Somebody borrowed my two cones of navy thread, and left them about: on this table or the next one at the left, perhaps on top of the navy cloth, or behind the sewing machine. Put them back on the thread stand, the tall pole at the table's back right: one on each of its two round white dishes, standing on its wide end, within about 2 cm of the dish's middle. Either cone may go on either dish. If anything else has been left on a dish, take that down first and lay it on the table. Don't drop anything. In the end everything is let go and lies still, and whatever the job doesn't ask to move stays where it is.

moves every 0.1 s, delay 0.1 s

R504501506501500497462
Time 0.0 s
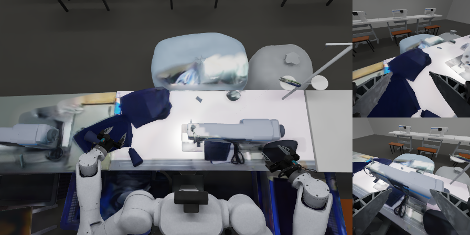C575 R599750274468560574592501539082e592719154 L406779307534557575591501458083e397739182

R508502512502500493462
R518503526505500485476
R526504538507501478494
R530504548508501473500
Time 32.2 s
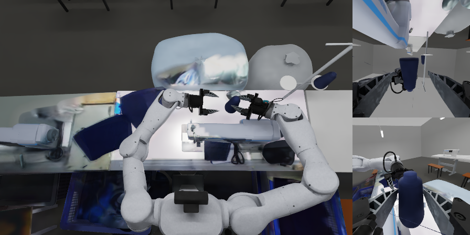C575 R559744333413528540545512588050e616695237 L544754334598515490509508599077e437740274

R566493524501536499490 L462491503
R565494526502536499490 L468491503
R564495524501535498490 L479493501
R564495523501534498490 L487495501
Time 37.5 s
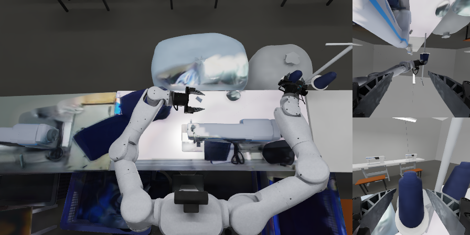C575 R645751369545527585588503453065e613698244 L525749335598515490509508599077e426738271

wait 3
R497499494
R495497488
R490491477
R485487467
R481483461
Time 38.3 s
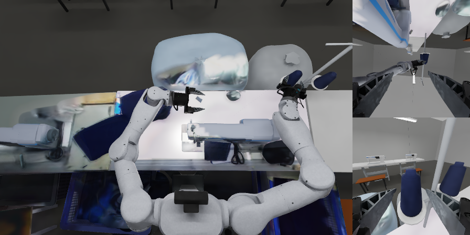C575 R642750363545527585588502453065e616698237 L525749335598515490509508599077e426738271

R480480458
R483480463
R486482468
R491487478
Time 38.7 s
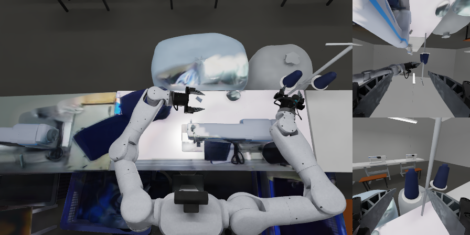C575 R634744347545528585588501453065e621702220 L525749335598515490509508599077e426738271

R494490487
R498494494
R500496498
R500497500
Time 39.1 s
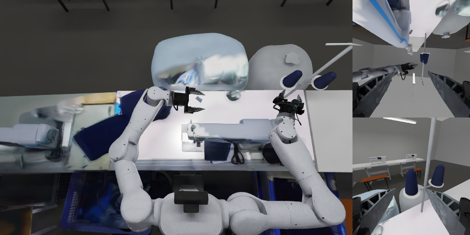C575 R631741342545528585588503453065e622707213 L525749335598515490509508599077e426738271

R500497501
R500497501
R500497501
R500498500
hold
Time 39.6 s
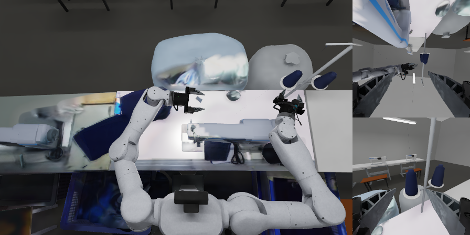C575 R631741342545527585588503453065e622707213 L525749335598515490509508599077e426738271

hold
hold
hold
hold
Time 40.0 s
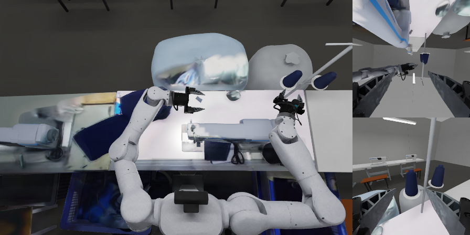C575 R631741342545527585588503453065e622707213 L525749335598515490509508599077e426738271

hold
hold
hold
hold
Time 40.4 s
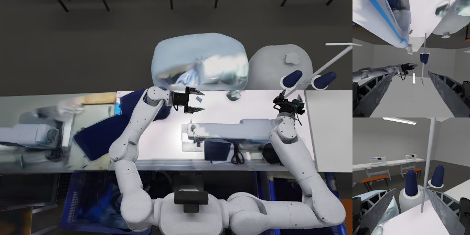C575 R631741342545527585588503453065e622707213 L525749335598515490509508599077e426738271

hold
hold
hold
hold
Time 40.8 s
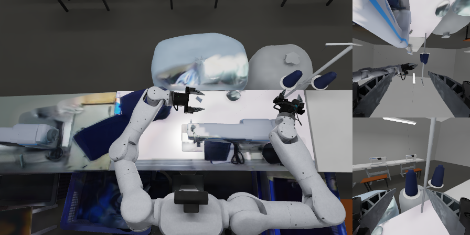C575 R631741342545527585588503453065e622707213 L525749335598515490509508599077e426738271

done
